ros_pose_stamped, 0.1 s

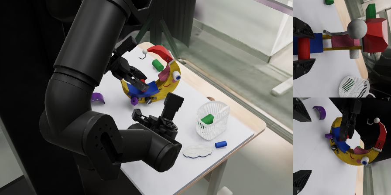R 154 -150 120, 43 75 -50, 66 -64 -40, 106. L 254 28 105, 65 -33 -69, -46 -89 -1, 50. Camera -320 -720 898, 45 58 -68, 79 -61 0
right_pose: {position: {x: 0.1545, y: -0.1504, z: 0.1198}, orientation: {x: -0.831, y: -0.245, z: -0.361, w: 0.346}}
right_gripper: {position: 0.1061}
left_pose: {position: {x: 0.2543, y: 0.0283, z: 0.1055}, orientation: {x: 0.893, y: -0.218, z: 0.384, w: 0.088}}
left_gripper: {position: 0.0503}

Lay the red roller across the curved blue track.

right_pose: {position: {x: 0.1462, y: -0.1390, z: 0.1131}, orientation: {x: -0.818, y: -0.251, z: -0.361, w: 0.370}}
right_gripper: {position: 0.1064}
left_pose: {position: {x: 0.2667, y: 0.0393, z: 0.1004}, orientation: {x: 0.894, y: -0.197, z: 0.393, w: 0.083}}
left_gripper: {position: 0.0093}
